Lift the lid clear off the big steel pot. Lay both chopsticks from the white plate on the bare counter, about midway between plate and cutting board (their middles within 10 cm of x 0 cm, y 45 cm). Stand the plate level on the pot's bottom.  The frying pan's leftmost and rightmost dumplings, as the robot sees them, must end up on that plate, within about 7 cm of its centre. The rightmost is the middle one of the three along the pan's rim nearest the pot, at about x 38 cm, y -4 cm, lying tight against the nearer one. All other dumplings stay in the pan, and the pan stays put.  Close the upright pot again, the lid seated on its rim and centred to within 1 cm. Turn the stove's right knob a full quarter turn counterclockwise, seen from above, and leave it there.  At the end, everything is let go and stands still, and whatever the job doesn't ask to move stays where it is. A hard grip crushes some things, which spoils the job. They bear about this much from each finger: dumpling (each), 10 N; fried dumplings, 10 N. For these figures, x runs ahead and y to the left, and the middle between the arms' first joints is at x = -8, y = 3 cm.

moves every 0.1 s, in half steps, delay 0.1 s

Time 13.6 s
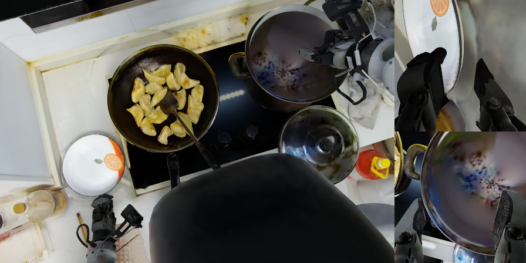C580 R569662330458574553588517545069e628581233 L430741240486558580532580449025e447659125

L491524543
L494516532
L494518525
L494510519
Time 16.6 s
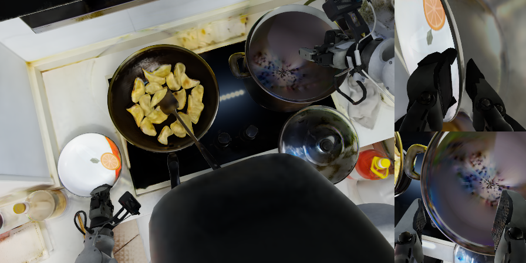C580 R569662330458574553588517545069e628581233 L428739249485558580532580449007e444663128

R489502501496500505463 L492470504498504499493
R481504500493500508474 L486446510500510500493
R477508501491498508492 L484434510500514500492
R468510502488498511500 L477410520499518502492
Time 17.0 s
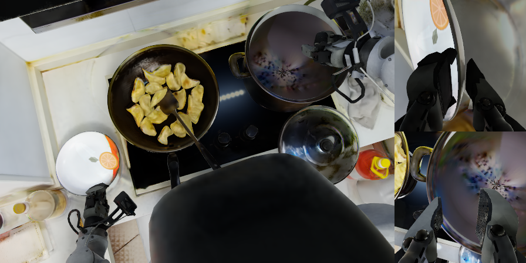C580 R567663331455574551587522544033e629582235 L427731250490559580530579446008e440660127

R463510505487498515500 L473398525497524501492
R461512505485498514500 L472388537501530503492e431458512
R461512503485498514500 L470392541501532503492e426464523
R459512504485498514500 L490400553501532504492
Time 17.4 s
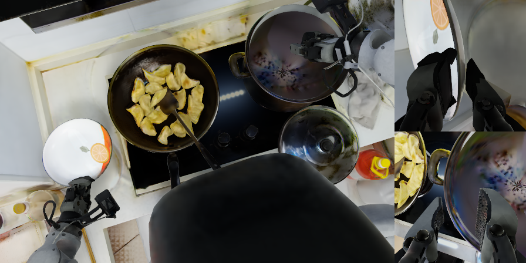C580 R560664331448574543584534543033e629585241 L423712255505560580520578441008e429653129

R459512504485500514500 L505404564503530505492
R461512505487500515500 L537418577504528501492
R461514503487498515500 L555434580504522501492
R461514503484498516500 L572452577502518501492
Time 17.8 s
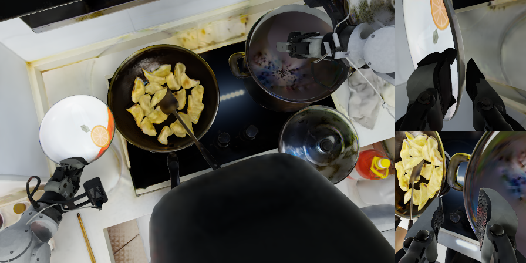C580 R552665332440571536579547539033e629588248 L426695267520560578507578438008e414651140

R461514503485498514500 L581458576502516501492
R461512505485498514500 L586462573502516501492e409438616
R461512503485498514500e497526537 L586462573501516503492e413408632
R463514505485500514500e497528535 L584472566499514504492
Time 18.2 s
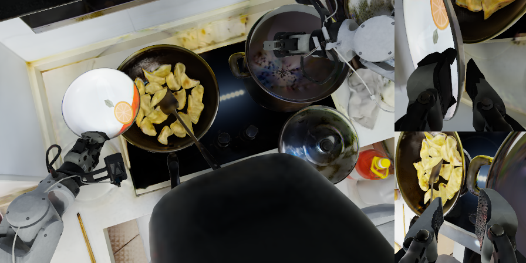C580 R544667333432568529573559534033e628592256 L443687282529558576502579439008e399648159

R461514505485500514500 L585470569499512504492e501596616
R461514503485498514500 L610460578502514501492e523632633
R461514503485498514500 L633454584504518499492e533620655
R461514503485500514500 L640456575507516498492e540586653
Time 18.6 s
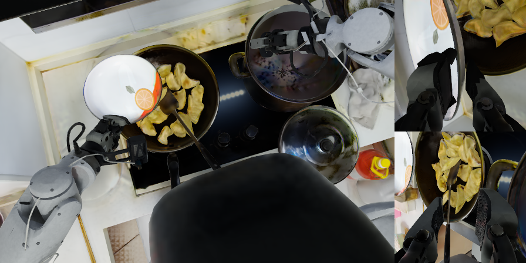C580 R536668334425563522566569528033e626596262 L457685293532561572496577436008e398656179

R461514503486498512500 L624466560507512498492
R466514502488498511500 L599482544502508501492
R470514503488498511500 L591486537501508498492e531510594
R475512500491500510500 L575488530501506498492e517486579
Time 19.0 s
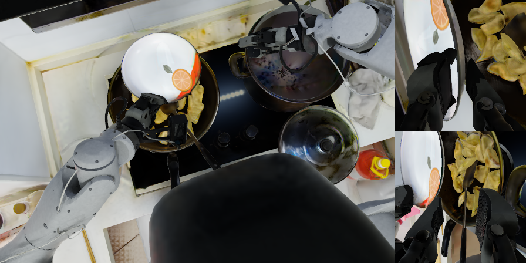C580 R528670335419557516559578522033e623598268 L480680304537559571493579438008e406669203

R479510502492500506500 L559492527
R483508501494498505500 L544494520501504503492
R487506500497498503500e496514511 L535494515e503478539
R494506498e502512507 L516496509e493474523
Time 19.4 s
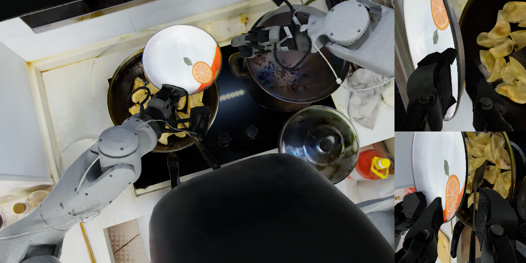C580 R525671335416553513555582518033e621600271 L491678308539559571492579439008e410668214

R498504499 L503498505
hold
hold
L497498503
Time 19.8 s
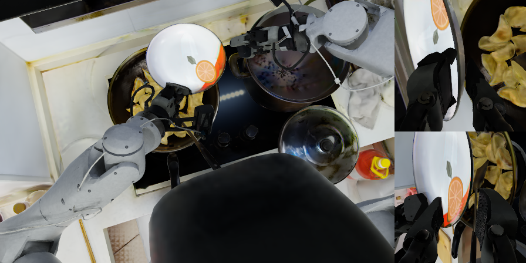C580 R524671335416553513555582518033e621602272 L492678309539559571491579439008e409666217

L497498503
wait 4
R485520500490500505500
R473542500481500509500
R462550501484500503500
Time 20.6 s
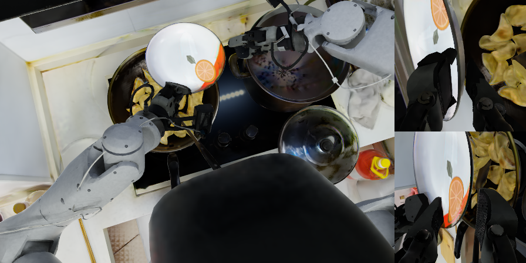C580 R522673335415551510552584514033e620603274 L492678309539559571491579439008e409665217

R455542503494500500500
R460526502
R470520501
R485510502
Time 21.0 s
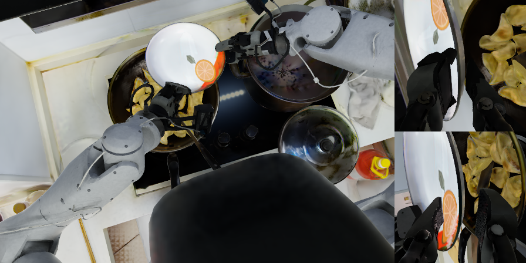C580 R515680336414551508551585510033e613605280 L492678309539559571491579439008e409665217

R494504500e501510504
R499500502499500502468e506508500
R501500503499500502468
R502500501500500500480
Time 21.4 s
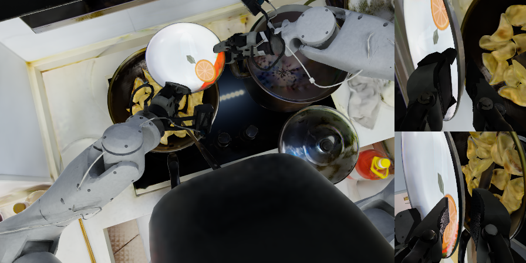C580 R513681336414551507551585510013e612607281 L492678309539559571491579439008e409665217

R500500500500500500495
R500500500500500500495
R500500500500500500495
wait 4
L500502500498500499522
L500502500498500499522
L500502500500500500518
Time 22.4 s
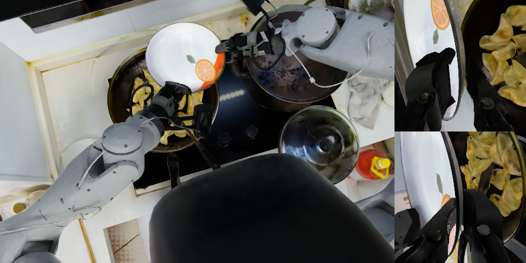C580 R514682336414551507551585510006e613607281 L492678309539559571491579439018e409665217

hold
L503504497
L503504497
hold
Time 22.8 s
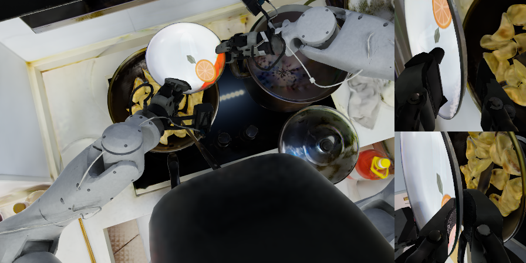C580 R514682336414551507551585510006e613607281 L492678309539559571491579439028e409665217

L491488482
L481474467
L456468465498488493500
L439472466495478484500e455464444
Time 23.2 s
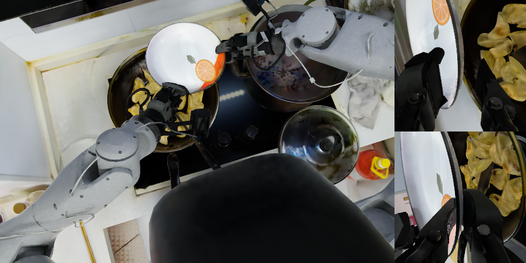C580 R514682336414551507551585510006e613607281 L490675305539559570493578438028e406664214

R516496503 L437486480494472479500e461470444
R530494505501500498495 L439498494495470482500
R557490512503502497495 L447506496494470479500
R574486517506502495495 L445506495492470479500
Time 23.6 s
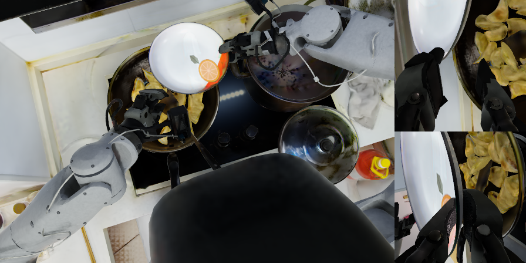C580 R517681336414551507552585511006e615607279 L478672301534556575517575436028e400660204

R600482521508502494495 L445506495492470479500
R614478525509502492495e566518451 L444506497494470479500
R623474530508504494495e567526448 L446508498492470479500
R619472529508506496495 L446506498492470479500
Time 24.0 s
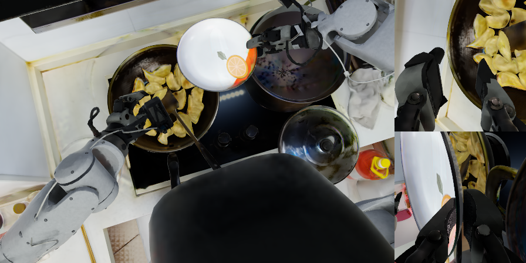C580 R536678339417556508556581515006e625608272 L468673301527556579542567439028e398659196

R621476529508504494495 L444504497492470479500
R621480528509504492495 L445506495492470479500
R623486528508504488495e536528465 L445506495494470479500
R622490526507504485495e530530472 L447506496494470479500
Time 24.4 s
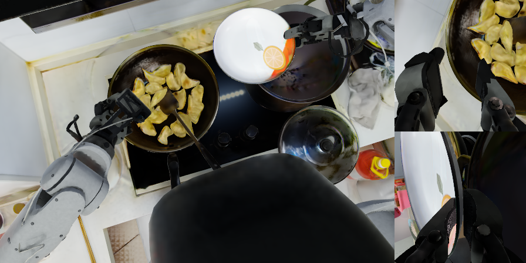C580 R560674343421560512561576520006e633611264 L457674301518556581565555447028e397657190

R621492528506504487495 L446504498492470479500
R621494529509504486495 L446504498492470479500
R604520524510504476495 L444504499494470479500
R587542517510504469495 L444506497492470479500
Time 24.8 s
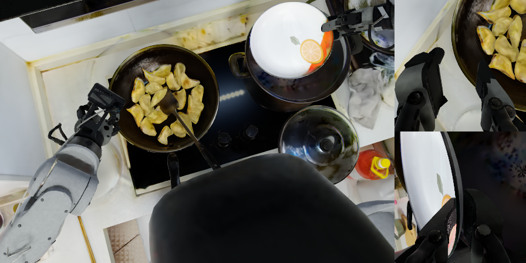C580 R583674348429569516570567523006e637615261 L447674300511558581583540460028e396656185

R539564504508502469495 L442506497492470479500
R503578499510502469495 L442506497494470479500
R475582486506498473495e504514499 L444506497494468479500e506510487
R473578485506498475495e501514504 L444504497492468479500e507514492
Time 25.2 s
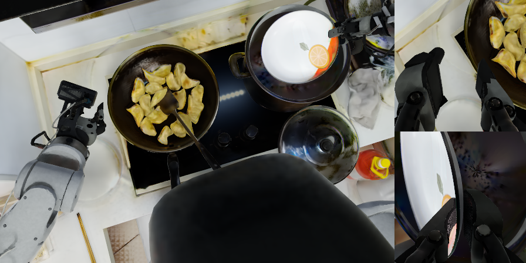C580 R590687349447582523584548526006e637615260 L436676299503561579594524478028e396655182

R472574489506498481495 L448504498493470477500
R477574486503498482495 L446504500495470477500
R487572489502500480495 L453504498493474481500
R493570489502500480495 L459504498495478484500
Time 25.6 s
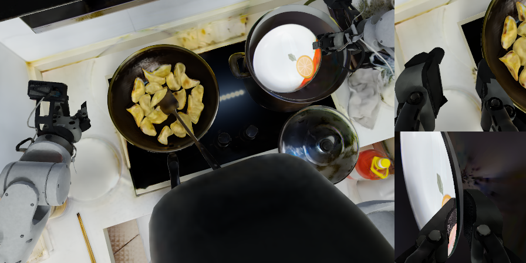C580 R586701348458587527590534528006e636616262 L426677299496565576600508498028e397657181

R500562492504498480495e488504519 L470500501497484489500
R506558494505498478495e488506519 L477502499497488491500
R507550498505500477496 L487500500499494496500
R512548495504500474495 L493498502
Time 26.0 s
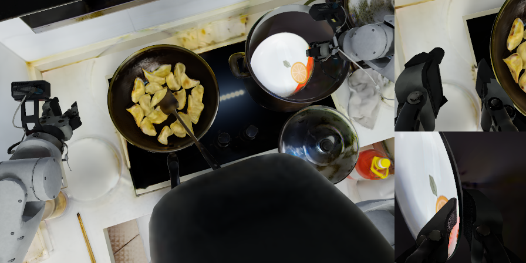C580 R586711349471590531593520529006e633616266 L421677299494567574600500508028e397658181

R511548491501498475494
R512550487501498475493
R513552485501498477491
R513552485500498481489
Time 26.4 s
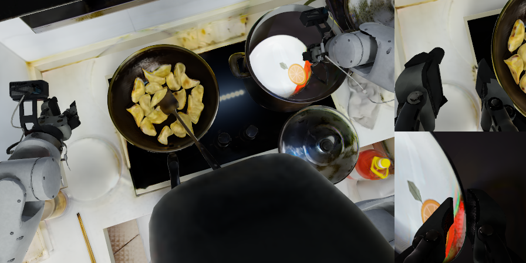C580 R587717350484592536595505530013e629614271 L421677299494567574600500508028e397658181

R513552485498500485487
R512550487498500487485
R514544488499500489484
R514534490499500491483e495516509
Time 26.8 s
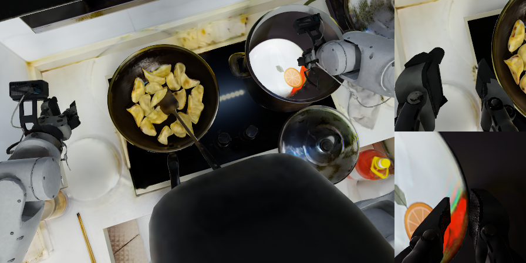C580 R588725350492592537595496530018e625615274 L421677299494567574600500509028e397658181

R511522491498500493482
R511516491
R512514489
R512512489
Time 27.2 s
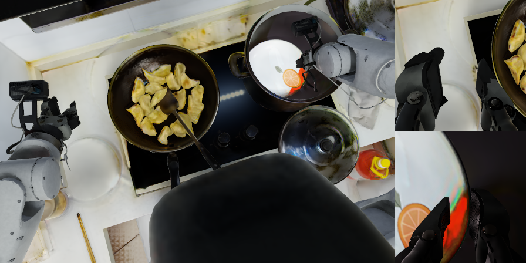C580 R588727350494592538595494530019e625617275 L421677299494567574600500509028e397658181

R512512489
R512512489
R512512489
R512512489
R512512489
R512512489
R512512489
R512512489
R512512489
R512512489497500497514
R512512489497500497514
R511512491497500497512
R505504497
hold
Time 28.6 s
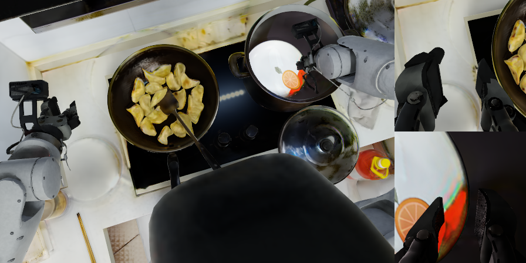C580 R589728349495593537595494530031e625617275 L421677299494567574600500509028e397658181

hold
hold
R497486501499500502500
R496472501499502504500
R490442499500502508500
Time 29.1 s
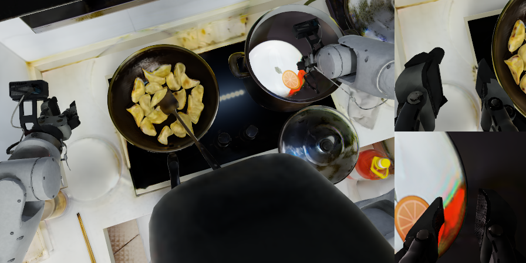C580 R589727349495593536595494530031e625616275 L421677299494567574600500509028e397658181

R489422496500502508500
R487396502503504505500
R489384503503506503500
R484378503504506501514e525482462
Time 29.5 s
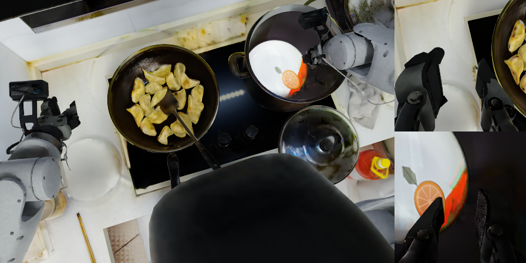C580 R588711347493594535596497527031e629612269 L421677299494567574600500509028e397658181

R482378503502506501514e518484468
R449394495502506501509
R427412486503508497500
R400452471500506494500
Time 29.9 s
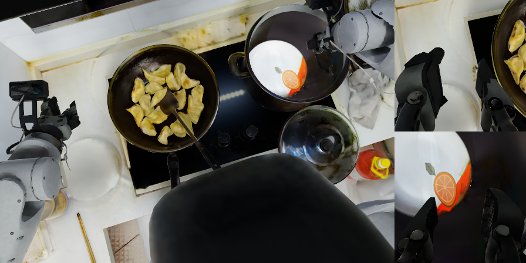C580 R583691346496594535598496521044e630607265 L421677299494567574600500509028e397658181

R388480469498506493500
R384502462496506492500
R382504461496506492500
R382506461494504492500
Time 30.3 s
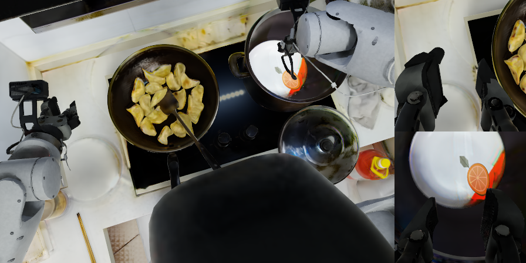C580 R563686340503594534599492513044e618600273 L421677299494567574600500509028e397658181

R382504463496504492500
R383504465496506492500
R385502466497504491500
R391508472500506487500
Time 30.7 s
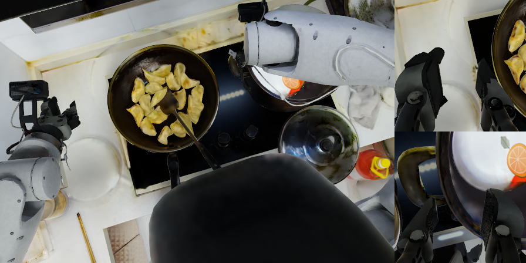C580 R540687331509596528599489507044e597594281 L421677299494567574600500509028e397658181

R393516473499508489500e336464488
R400536473497508489500
R405552475497508489500
R412572472495508490500e363538490
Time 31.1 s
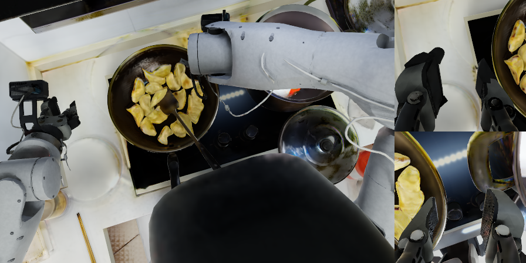C580 R519692326516596525599483500044e568589280 L421677299494567574600500509028e397658181

R419582477495508490500e368552486
R434578483496508492500
R445570483497506495500
R462552488497506495500e434544483
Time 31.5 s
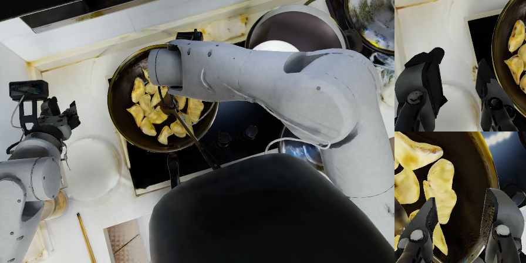C580 R505706321523595520597478493044e545598278 L421677299494567574600500509028e397658181

R471538491497504495500e445534481
R484518499
R492508498
hold
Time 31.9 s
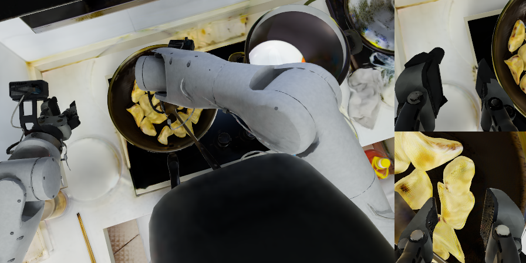C580 R500713320526595518597476491044e537605276 L421677299494567574600500509028e397658181

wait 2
R505528504500504500500
R510556509500508500500
R513556506498508499500
R510540503
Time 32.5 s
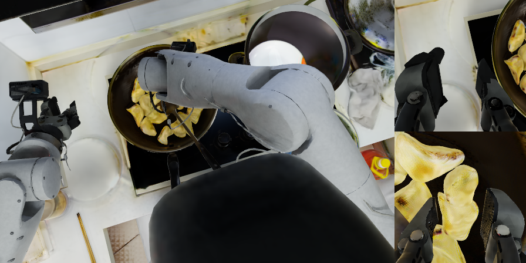C580 R501719321526595517596476488044e536609278 L421677299494567574600500509028e397658181

R507524504
R507520504e492508498
R503512503e493502496
R501504503
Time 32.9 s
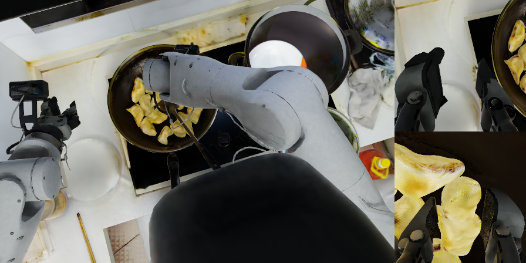C580 R503724322526595516596476487044e536612278 L421677299494567574600500509028e397658181

R498500499500500500495
R500500500500500500495
R500500500500500500495
R500500500500500500495
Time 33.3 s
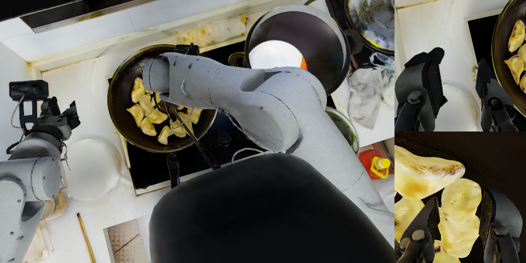C580 R502724322526595516596476487040e535612278 L421677299494567574600500509028e397658181

R500500500500500500495
R500500500500500500495
R500500500500500500495
R500500500500500500495
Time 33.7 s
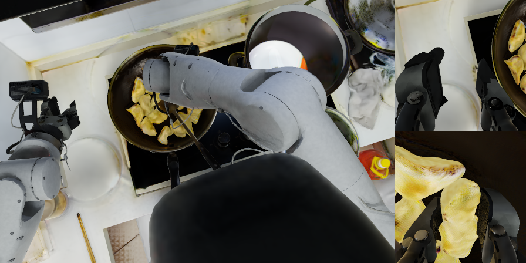C580 R502724322526595516596476487035e535612278 L421677299494567574600500509028e397658181

R500500500500500500495
R500500500500500500495
hold
hold
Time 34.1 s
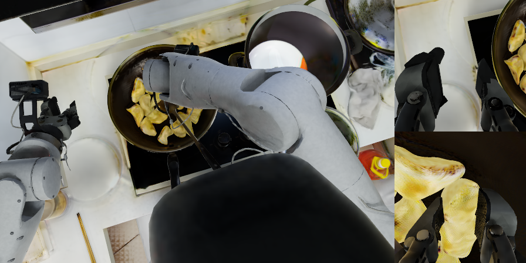C580 R503724322526595516596476487031e535612278 L421677299494567574600500509028e397658181

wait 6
R499492497
R497484497
R491472495
R488464492
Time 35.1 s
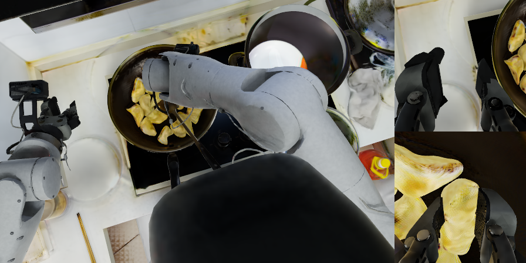C580 R502722321527595516596476486030e535611278 L421677299494567574600500509028e397658181

R486460491
R488458492
R491474495
R494490498
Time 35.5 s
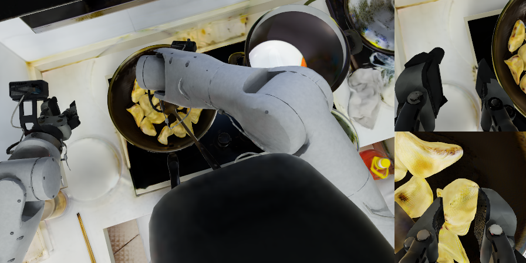C580 R500715320526595516596476486030e535607276 L421677299494567574600500509028e397658181

hold
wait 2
R503476499503494503500
R506454502505490506500
R517420507508484509500
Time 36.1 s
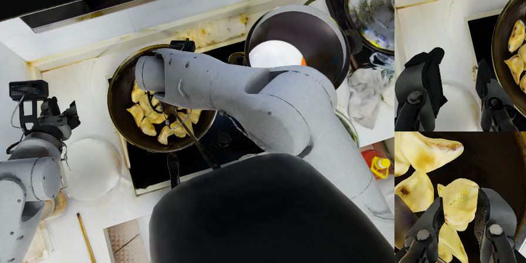C580 R500713320525595518597477489030e537603275 L421677299494567574600500509028e397658181

R526400512509480511500
R550402520508480513500
R571414527510480514500
R592434529509482511500
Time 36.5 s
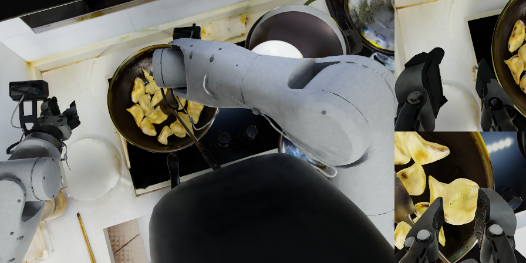C580 R507696323514595526599485503030e548587271 L421677299494567574600500509028e397658181

R599444531509484511500e598438474
R606456531508486513500e603452478
R607460532509486511500
R609472532507488511500
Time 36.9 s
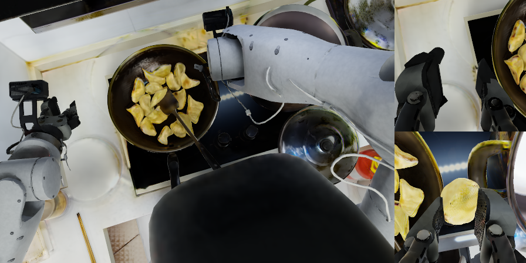C580 R525686329502594534598492516030e567575267 L421677299494567574600500509028e397658181

R609480532505488510500
R611492533503490509500e609502494
R609500534503492509500e608512496
R594532527503494511500
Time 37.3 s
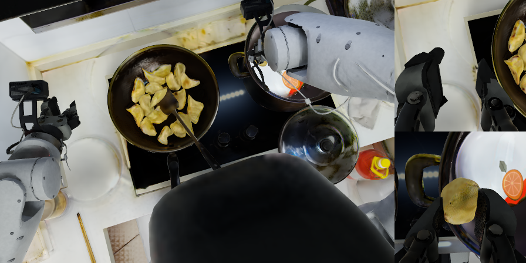C580 R546682337493592538596496527030e586573265 L421677299494567574600500509028e397658181

R585558524503494509500
R554592509
R529610501
R510618495e511570564
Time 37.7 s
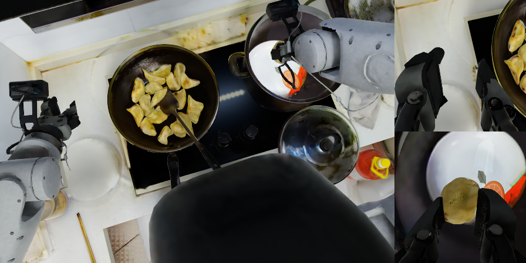C580 R559694341487590541595500530030e597580269 L421677299494567574600500509028e397658181

R506618495e511578564
R500612494
R502606494
R502578494
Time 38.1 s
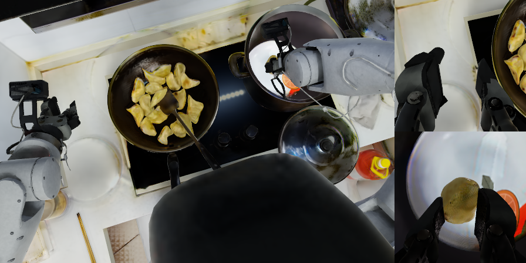C580 R560716341487591540595500530030e597593281 L421677299494567574600500509028e397658181

R499554496
R498532499e507530513
R498524499e510524509
R500512500
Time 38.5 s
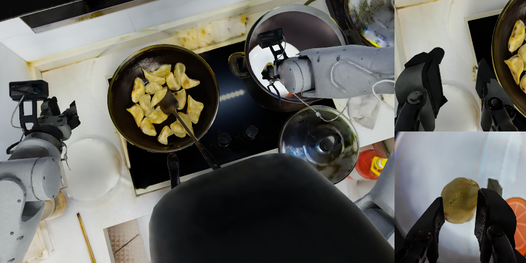C580 R560726341487591540595500530030e596600285 L421677299494567574600500509028e397658181

R499504502
hold
hold
hold
R500500500500500500515
